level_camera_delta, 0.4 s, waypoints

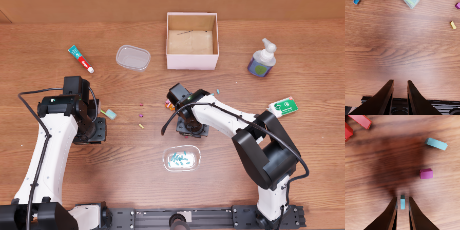R 65 896 258, 2 100 -3, 98 -2 -18, 14. L -232 769 202, 1 100 -1, 100 -1 6, 19. Camera 909, 0 94 34, 100 0 0

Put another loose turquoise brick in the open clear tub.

R501502500499499499488 L500500500500500500501
